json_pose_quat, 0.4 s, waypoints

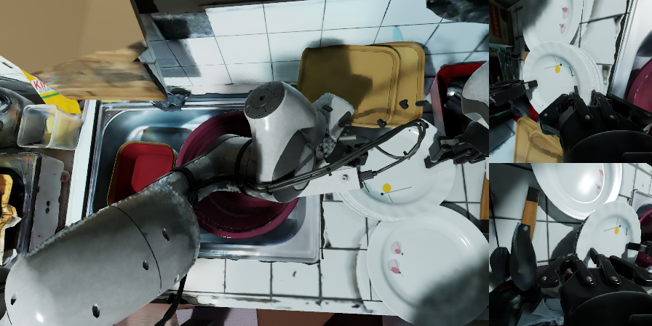R 538 -437 165, -17 33 -93, 0 94 33, 39. L 530 -250 161, -11 -48 -87, -6 88 -47, 31. Camera 358 -130 916, 24 15 -96, 2 -99 -14
{"right": {"position": [0.538, -0.437, 0.165], "rotation": [0.085, 0.013, -0.982, -0.167], "gripper": 0.039}, "left": {"position": [0.530, -0.250, 0.161], "rotation": [0.060, 0.014, -0.968, 0.245], "gripper": 0.031}}

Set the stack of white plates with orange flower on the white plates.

{"right": {"position": [0.529, -0.430, 0.215], "rotation": [0.086, 0.010, -0.982, -0.171], "gripper": 0.000}, "left": {"position": [0.522, -0.261, 0.212], "rotation": [0.060, 0.014, -0.967, 0.247], "gripper": 0.000}}
